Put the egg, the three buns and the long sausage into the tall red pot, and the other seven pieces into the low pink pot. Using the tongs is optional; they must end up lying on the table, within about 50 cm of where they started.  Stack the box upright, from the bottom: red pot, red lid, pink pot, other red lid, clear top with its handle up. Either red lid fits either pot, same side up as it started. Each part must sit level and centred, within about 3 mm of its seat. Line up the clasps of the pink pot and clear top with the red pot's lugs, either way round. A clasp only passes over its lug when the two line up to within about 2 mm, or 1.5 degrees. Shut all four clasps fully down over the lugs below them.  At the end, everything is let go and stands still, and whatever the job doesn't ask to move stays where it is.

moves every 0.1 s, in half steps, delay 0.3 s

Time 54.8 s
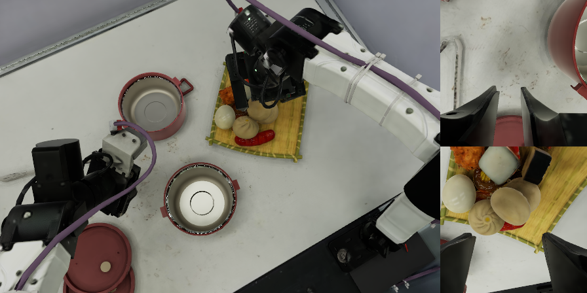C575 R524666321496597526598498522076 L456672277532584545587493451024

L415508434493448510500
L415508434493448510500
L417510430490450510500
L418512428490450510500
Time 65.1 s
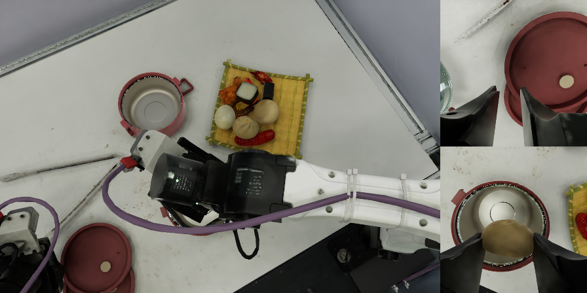C575 R489658275457586528547495588049 L421678239492591542598500520024

R485488490500494509500
R489490496499498506500
R496496500
hold
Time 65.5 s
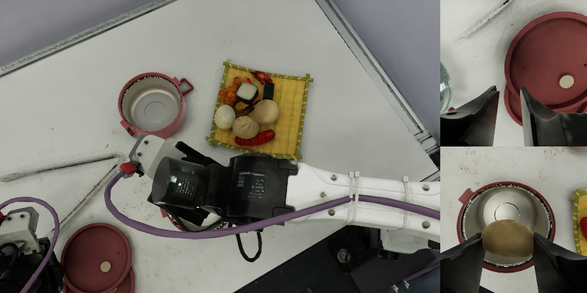C575 R488658273453585525544497590049 L421678239492591542598500520024

hold
hold
hold
hold
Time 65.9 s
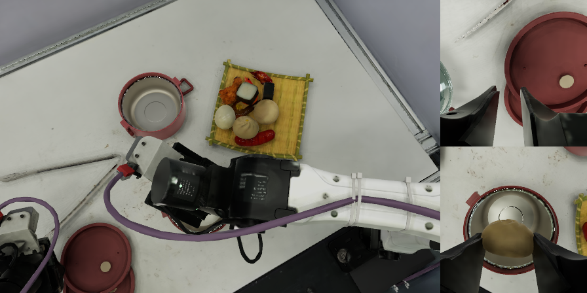C575 R487657272451584524543499590049 L421678239492591542598500520024

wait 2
R498530504
R494558506
R491586509
R485600510
R478586511
R474590513
R474594513
R480592512
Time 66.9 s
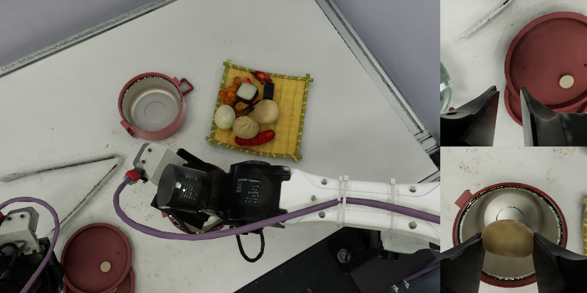C575 R488667272452585524543498590049 L421678239492591542598500520024

R485584510
R486558508
R489536508
R489522508502500501515
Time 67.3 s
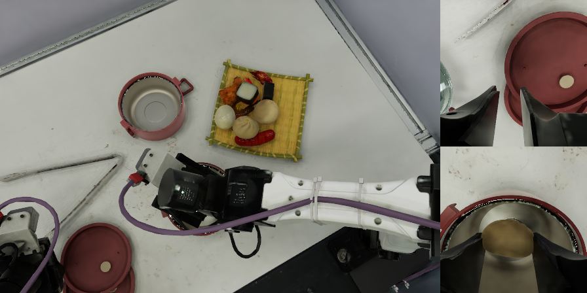C575 R486679273452584524543499590049 L421678239492591542598500520024

R494522506501500498515
R502526505500500496512
R503526504
R504524505
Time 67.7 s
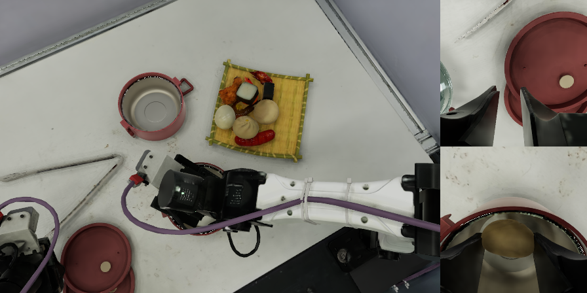C575 R484681273450583525543499590056 L421678239492591542598500520024

R505518503
R504510500
R503470499
R500434500
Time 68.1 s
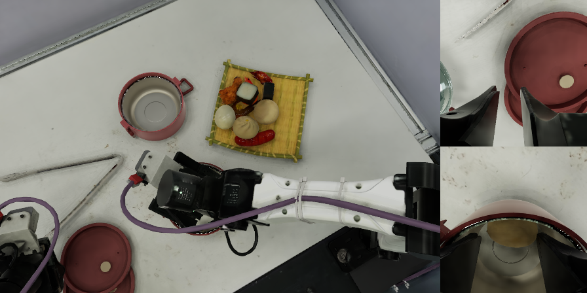C575 R484684274451584525543499590063 L421678239492591542598500520024

R500388500
R496342503
R518350521498512504500
R549380540494524499500
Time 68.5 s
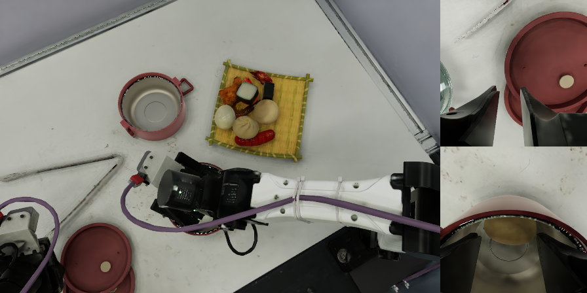C575 R485684274454585524543498590063 L421678239492591542598500520024

R565430540492526493500
R573464546488534489500
R570476547487536491500
R558470543489534496500
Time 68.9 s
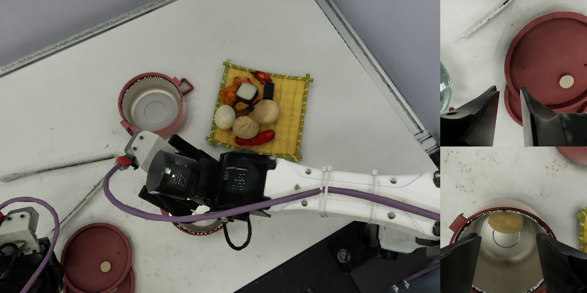C575 R484666279452584527548499588063 L421678239492591542598500520024

R559466550489538499500
R561462551491540500500
R553462540490536501500
R555462546491538500509
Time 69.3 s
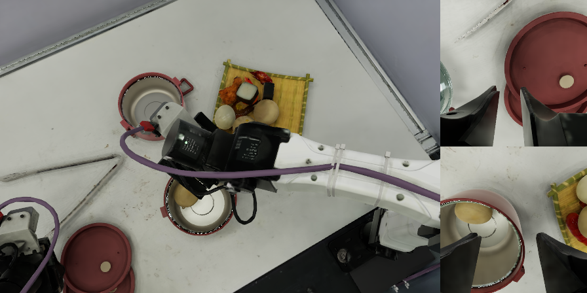C575 R494667287464588529561499579063 L421678239492591542598500520024

R557460549491540500509
R550458543493536501507
R554462548493538501500
R557466549491540500500
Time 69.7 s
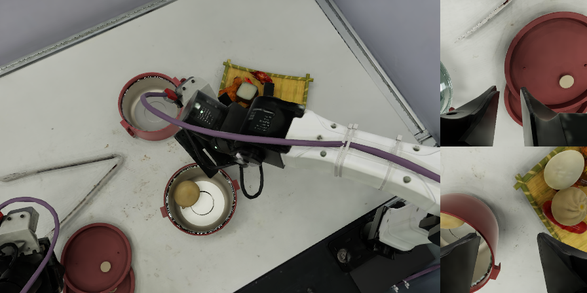C575 R502667296472591531575500566068 L421678239492591542598500520024

R550468541491534500500
R554470548490538497500
R554478548489538496500
R547484539489534496500
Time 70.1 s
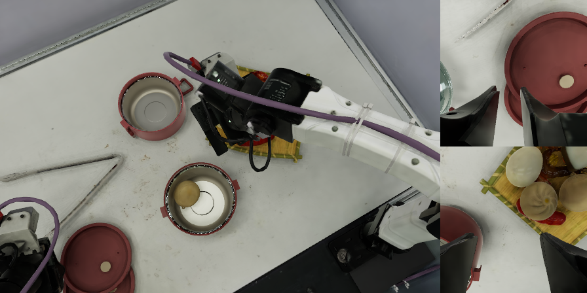C575 R510665305480592532586501551071 L421678239492591542598500520024

R550496541488536493500
R546502532488532493500
R540500531489530494500
R536498526491526495500
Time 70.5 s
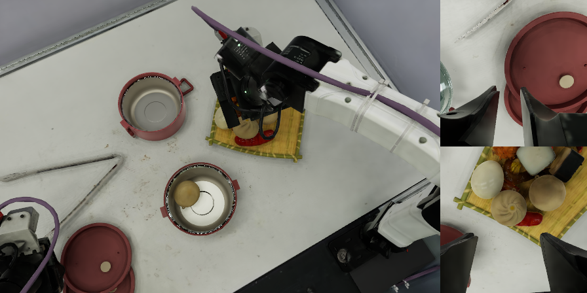C575 R518664315487594532594501535071 L421678239492591542598500520024

R530494521493524496500
R523492517495520497500
R518492512495516497500
R517490511495514497500
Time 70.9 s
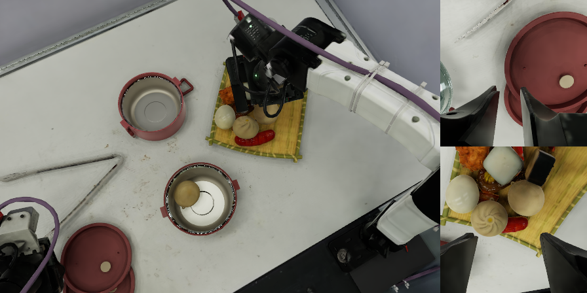C575 R524667321494595529598500522071 L421678239492591542598500520024

R516490509495514497500
R516490509496514498500
R515490506496512498500
R513490505496512498500
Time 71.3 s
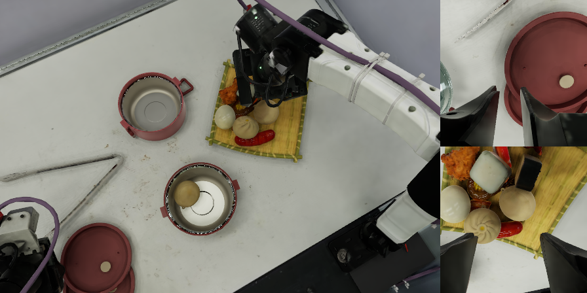C575 R527668324497596528599499516071 L421678239492591542598500520024

R509488500496508498500
R505486498496506498500
R504484497
R502482496
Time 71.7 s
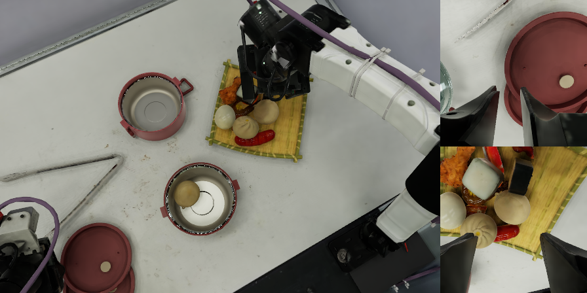C575 R528669325498596527599499511071 L421678239492591542598500520024

R503484495
R503484495
R503488495
R503492495
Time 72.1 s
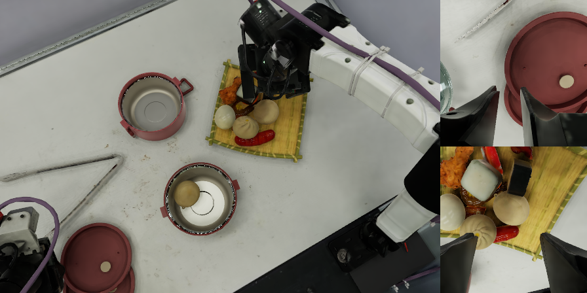C575 R529669326499596527599499511071 L421678239492591542598500520024

R505498496
hold
hold
hold
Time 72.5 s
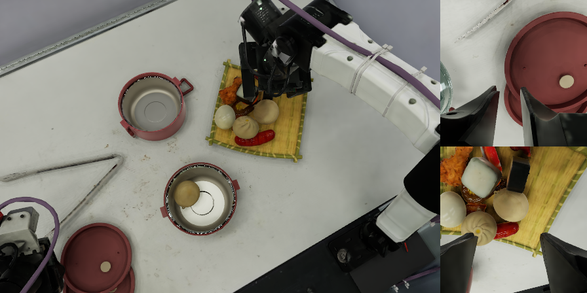C575 R529667325499597526600498509071 L421678239492591542598500520024

R498498504
R498498504
hold
hold
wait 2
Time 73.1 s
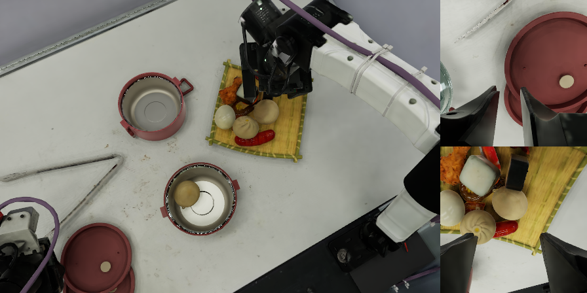C575 R529667325500597525600498509071 L421678239492591542598500520024

R502524501502508501500
R503548499502514501500
R505572498502520501500
R511588497501524498500
R508584502503522499500
R504580509504518500500
R502576508504512500500
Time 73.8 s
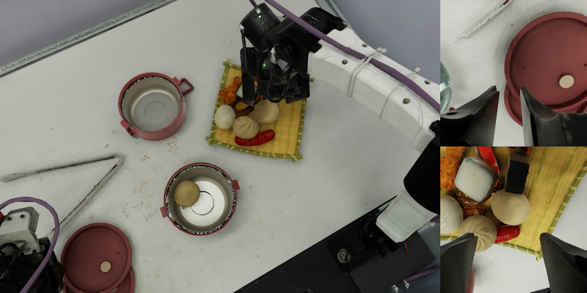C575 R529673324501597524600498504071 L421678239492591542598500520024

R502572508504508500500
R502552505505504498500
R503532504
R505518503
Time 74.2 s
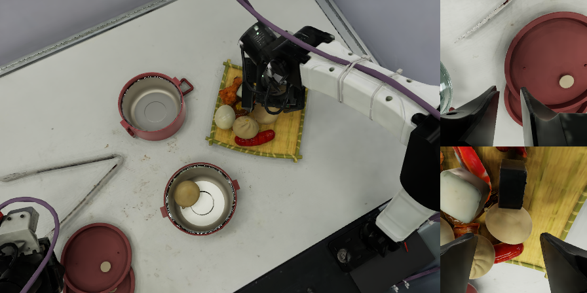C575 R530683324502597524600499496071 L421678239492591542598500520024

R507514499
R510516494
R511516492
R508512493499502497494
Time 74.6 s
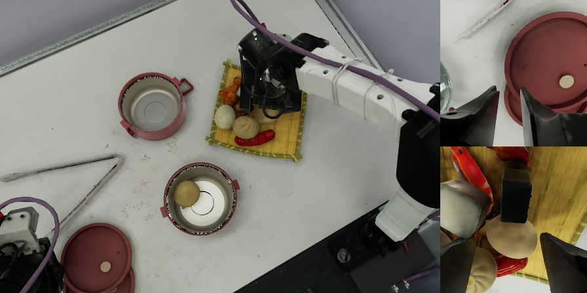C575 R529686325501597526600500495071 L421678239492591542598500520024

R505506496499500497494
R500500500500500500488
R500500500500500500488
R500500500500500500488
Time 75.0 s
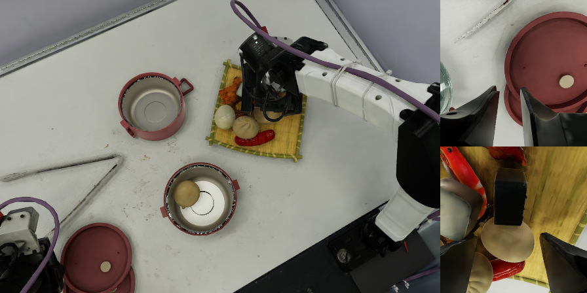C575 R530688325503597526600498495068 L421678239492591542598500520024

R501500498500500500488
R501500498500500500488
R501500498500500500488
R501500498498500499488
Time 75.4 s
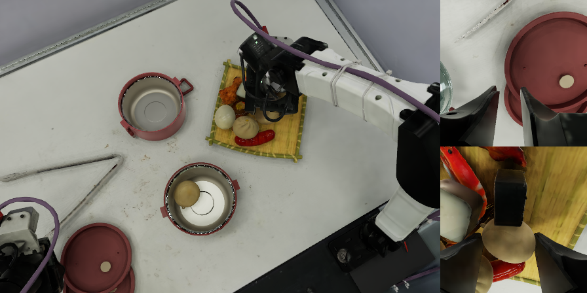C575 R530688325503596526600498495054 L421678239492591542598500520024

R501498498498500499488
R501498498498500499494
R501498498498500499494
R501468498500500500494
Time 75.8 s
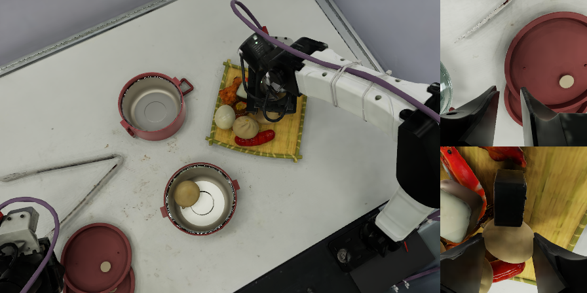C575 R530688325503596526600498495048 L421678239492591542598500520024

R501436498500500500504
R494392490500498500500
R484354487501496503500
R473336465501492503500
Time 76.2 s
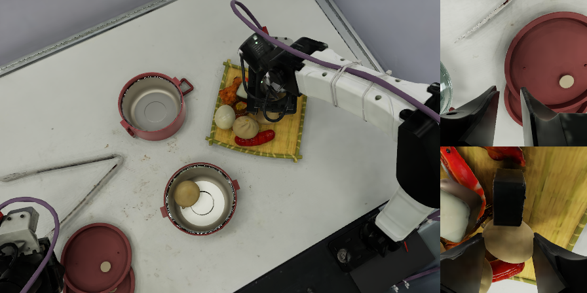C575 R531688324504597525600497495048 L421678239492591542598500520024

R468336437499488502500
R462358407494484499500
R460378389489484496500
R463416389489484496500
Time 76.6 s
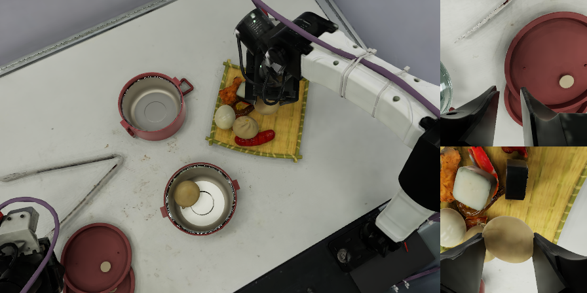C575 R527671324503596526600498496048 L421678239492591542598500520024

R465448392488486498500
R467476398488486498500
R478482427491492500500
R469482431493492505500
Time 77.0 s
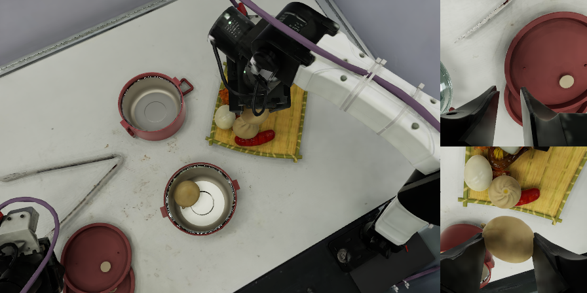C575 R518655311500597525600498507048 L421678239492591542598500520024

R461482429494492511500
R451480419495488513500
R459482430496488511500
R459482430494490511500
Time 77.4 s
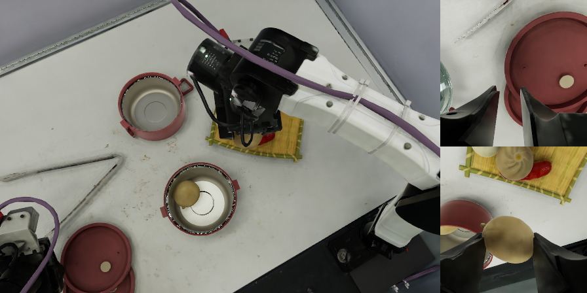C575 R514655300502598522599495513048 L421678239492591542598500520024

R459482430493490510500
R450484420491488509500
R458484431492490507500
R457496433489490503500
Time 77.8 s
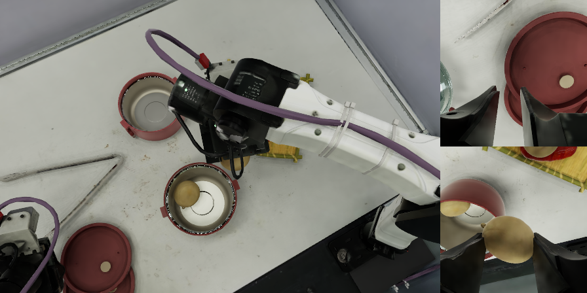C575 R508655289499598520598497520048 L421678239492591542598500520024

R463510439489492499500
R463514439489490496500
R464512437489490499500
R470504450489492499500
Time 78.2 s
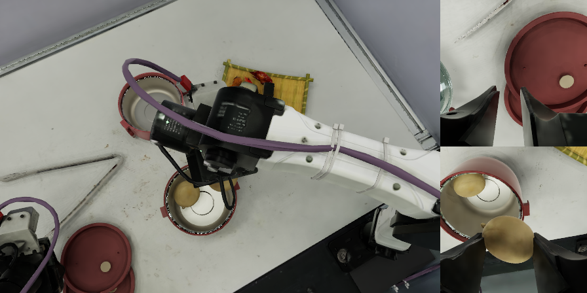C575 R502654280496598519597499526048 L421678239492591542598500520024

R476500460491496500500
R479498468493496501500
R483500468493496501500
R486500467491496500500
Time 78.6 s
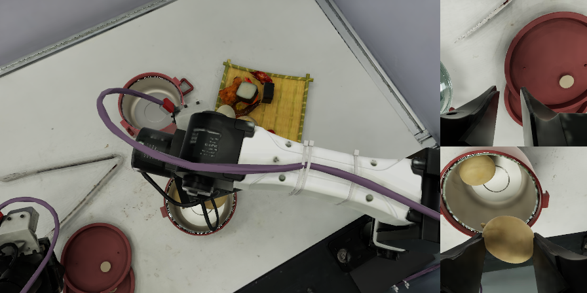C575 R498657273498599516595497530048 L421678239492591542598500520024

R487500470491496500500
R486500472491496500500
R486500472492496498500
R488498473494496499500
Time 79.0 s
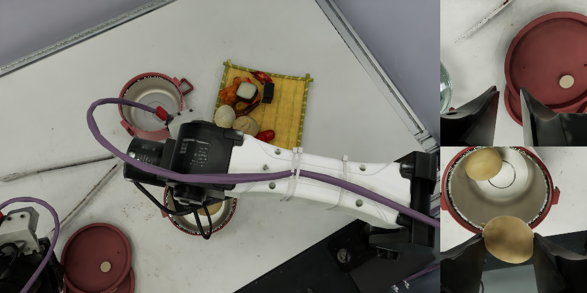C575 R496658270498599515595497532048 L421678239492591542598500520024

R490496476493496501500
R496494482495498502500
R497494485
R496494486
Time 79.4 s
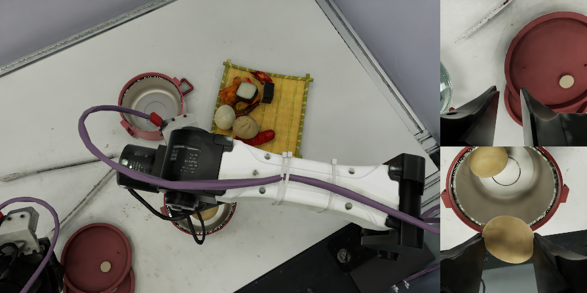C575 R494659268499599514594496533048 L421678239492591542598500520024

R498494487
R498494487
R499494490
R498494495
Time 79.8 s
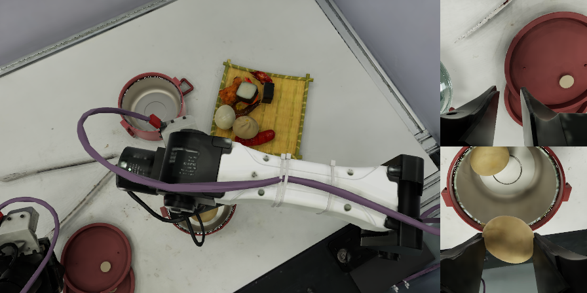C575 R494659267499599513594497533048 L421678239492591542598500520024

R498494499
R500496500
hold
hold
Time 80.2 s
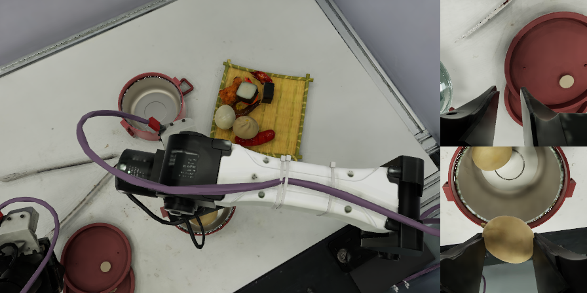C575 R494659266498599511594498534048 L421678239492591542598500520024

hold
R502528501495500497500
R502556501491500495500
R502586501488500493500
R500602500485500494500
R493588505487500500500
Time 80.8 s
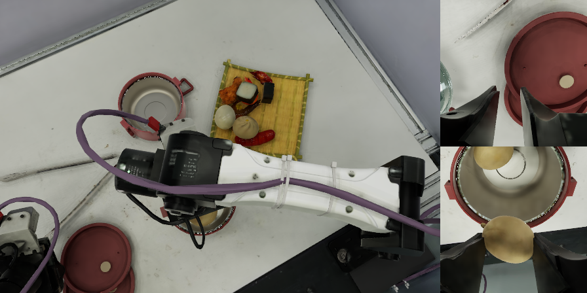C575 R493659265498599511594498534048 L421678239492591542598500520024

R487588507488498500500
R487588507490498501500
R490586506492496502500
R494582506493498501500
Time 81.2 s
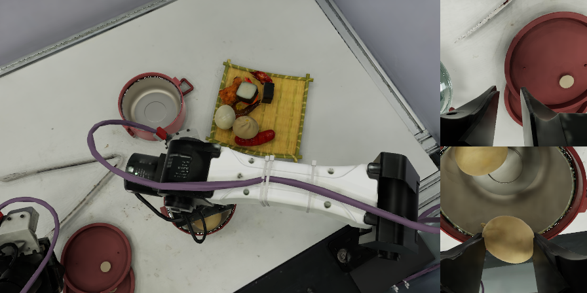C575 R495671264503600504594496533048 L421678239492591542598500520024

R493556508
R493536508
R496522507499498502515
R503518506500498500515
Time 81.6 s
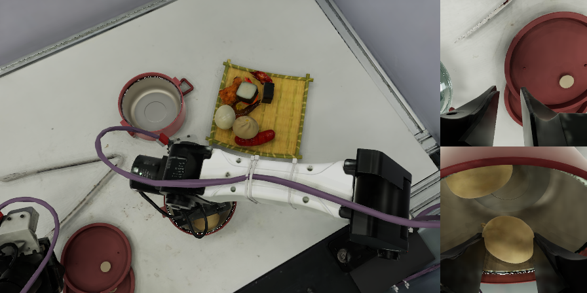C575 R494681264504600501594496533048 L421678239492591542598500520024

R506518506498498499512
R508518507
R506514506
R503508504
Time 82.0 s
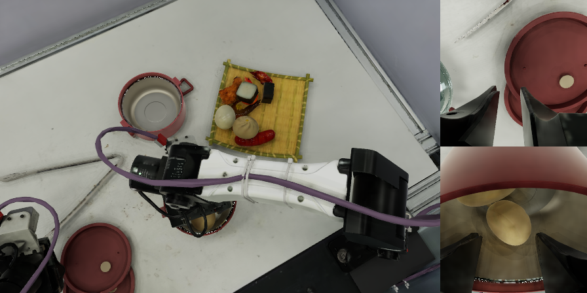C575 R493683264502600500594498533061 L421678239492591542598500520024

R502504501
R501474498504498500500
R503444499509500500500
R502400501514500503500
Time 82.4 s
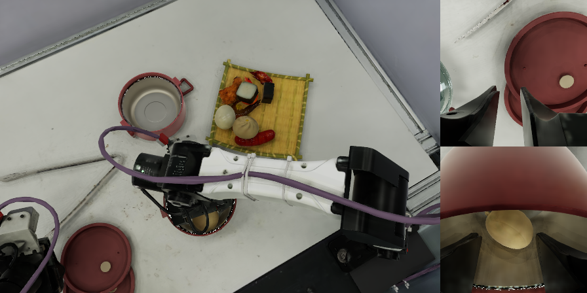C575 R494684265502600500594498534061 L421678239492591542598500520024

R498360504521500507500
R505362528524498511500
R520378552525498509500
R531408560520498504500
